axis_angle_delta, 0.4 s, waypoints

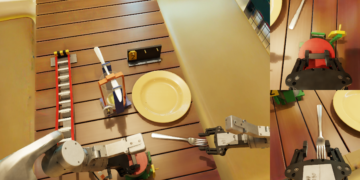R 302 -189 53, 25 80 -54, 96 -30 0, 39. L 278 54 88, 7 -64 -77, -100 -10 -1, 34. Camera 113 78 809, 49 -9 -87, -18 -98 0

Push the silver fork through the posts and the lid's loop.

right position: 0.7 -2.1 -1.0; rotation: -0.01 0.25 -0.97 2.2; gripper: 3.9
left position: 0.0 0.0 0.0; rotation: 0.46 0.87 -0.14 0.1; gripper: 0.0
